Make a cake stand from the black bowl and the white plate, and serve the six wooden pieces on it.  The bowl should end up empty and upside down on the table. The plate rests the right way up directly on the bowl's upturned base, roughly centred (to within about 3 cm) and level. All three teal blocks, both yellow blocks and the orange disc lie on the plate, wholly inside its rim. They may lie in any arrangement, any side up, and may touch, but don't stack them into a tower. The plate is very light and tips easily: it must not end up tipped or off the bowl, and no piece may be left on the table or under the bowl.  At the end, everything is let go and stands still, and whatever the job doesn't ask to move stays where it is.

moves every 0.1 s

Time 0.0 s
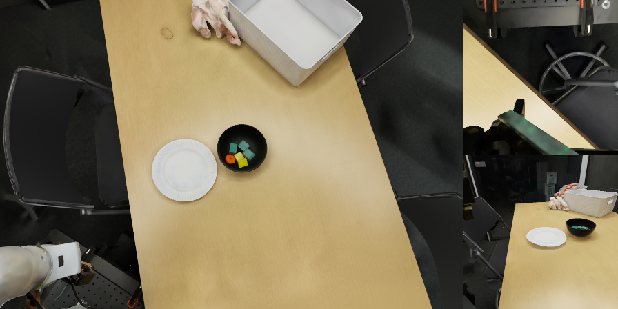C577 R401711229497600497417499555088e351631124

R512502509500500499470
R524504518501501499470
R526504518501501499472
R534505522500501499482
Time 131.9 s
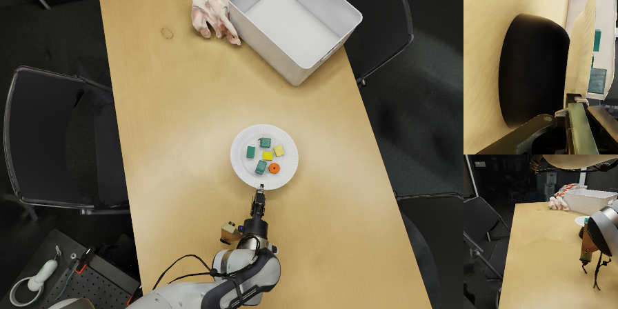C577 R526747283515527595506404526002e435648192

R503502501502501497498
R503502501
R502501501
hold
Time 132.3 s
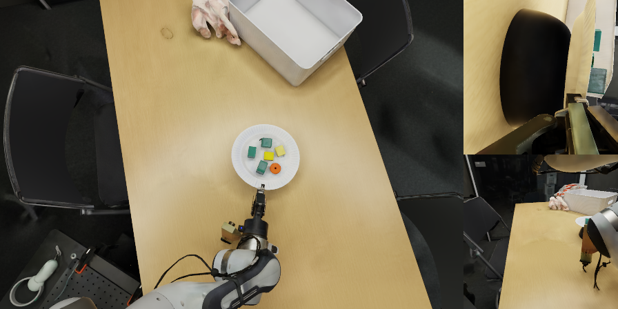C577 R527748283517526595504403525002e435649192

hold
hold
hold
hold
R499499500500500500525
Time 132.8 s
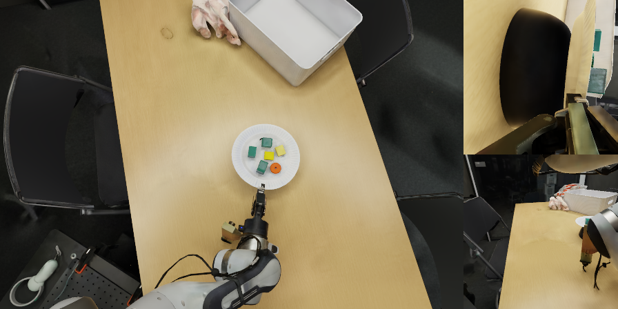C577 R527748283517525595504403525004e435649192

R499499500500500500525
R499499499500500500522
R499499499500500500514
R498499489500500500505
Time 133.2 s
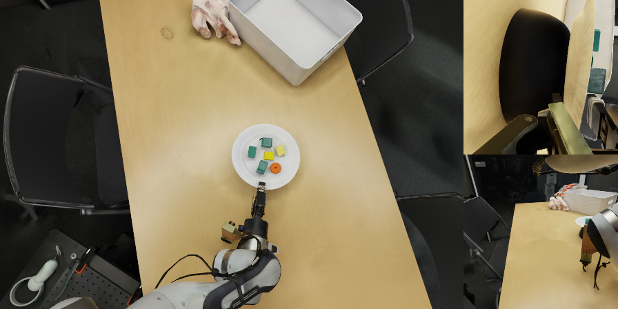C577 R527748283517525595504403525027e436649191

R496500480
R494499471
R490498465
R487493464
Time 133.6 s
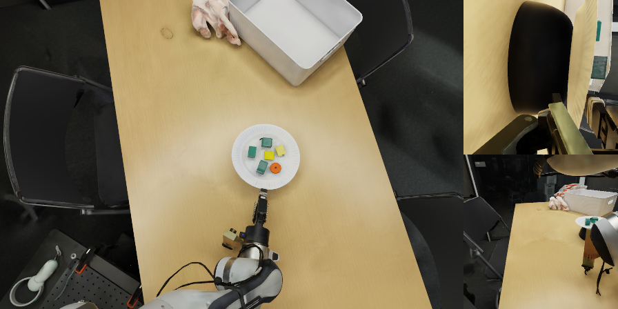C577 R528749277518523596504403523027e436649189

R484489466
R483486471498497500500
R483486478497497501500
R482484476497497501500
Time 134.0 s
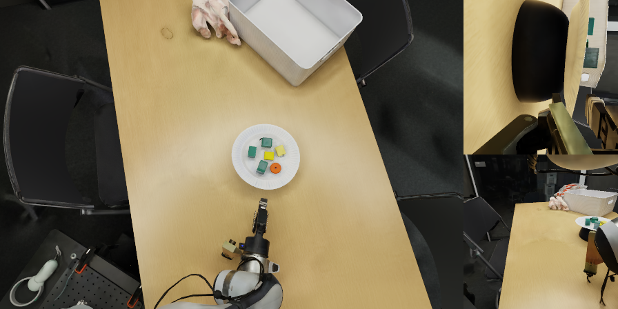C577 R528747270518523596504403522027e435646186

R481482473497498501500
R483485477497498501500
R484488482498498502500
R485492489498498502500
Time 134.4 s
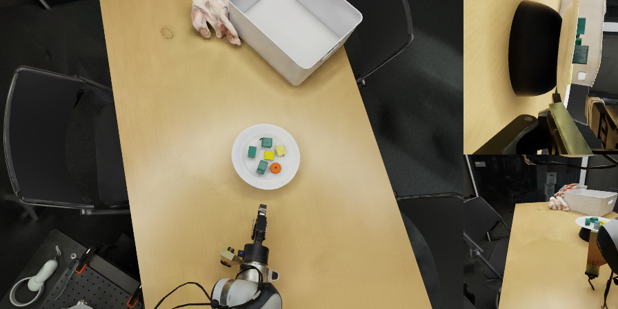C577 R527743265518523596503403523027e433643184

R485495493498498502500
R486496494497498502500
R487496494497498502500
R490495495498499502500
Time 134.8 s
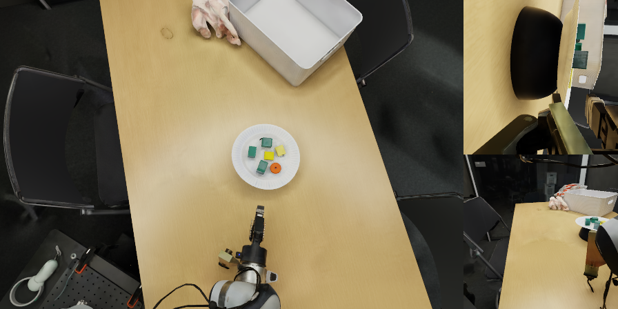C577 R525743264517524596503403524027e432642183

R493496497
R496497499
R498500501
R500502502
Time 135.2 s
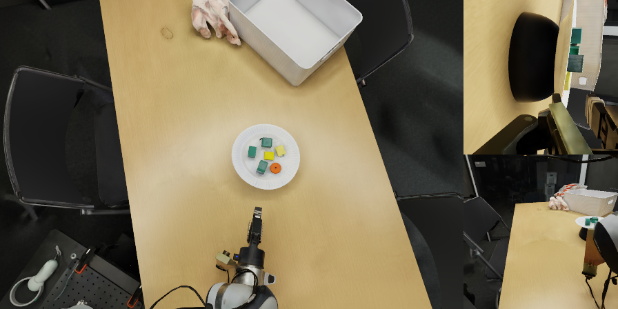C577 R523742263516525595504403525027e430640183

R501503501
R502503501
R503502500
R503502500
R503502501
R503502501
R503502501
R503502501
R503502501
R503502501
R503501501
R503501501
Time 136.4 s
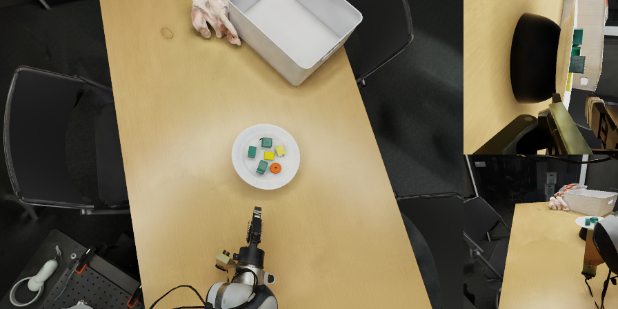C577 R523742263516525595505403525027e431640183

R502500501
hold
hold
hold
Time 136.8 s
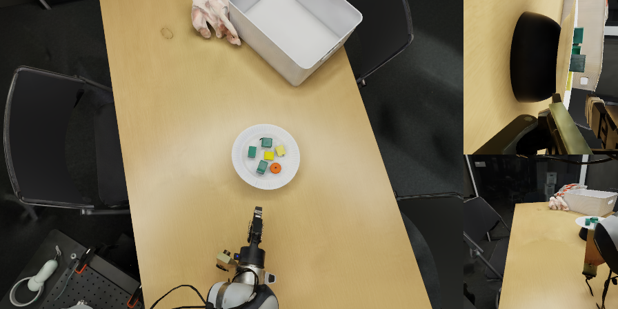C577 R523742263516525595504403525027e431640183

hold
hold
hold
hold
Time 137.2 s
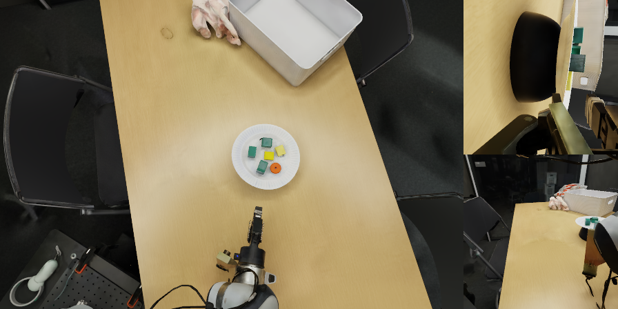C577 R523742263516525595504403525027e431640183

hold
hold
hold
hold
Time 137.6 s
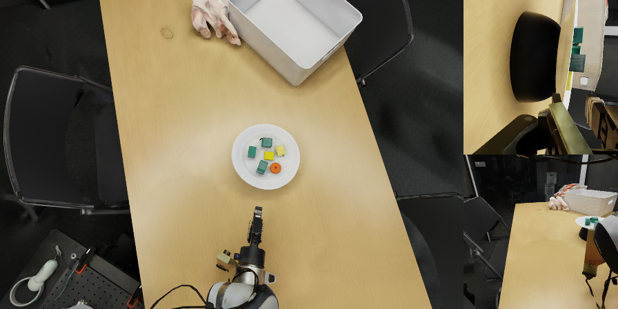C577 R523742263516525595504403525027e431640183

hold
hold
hold
hold
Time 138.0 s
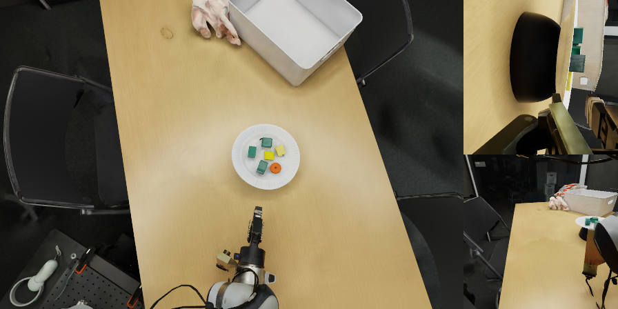C577 R523742263516525595504403525027e431640183

done
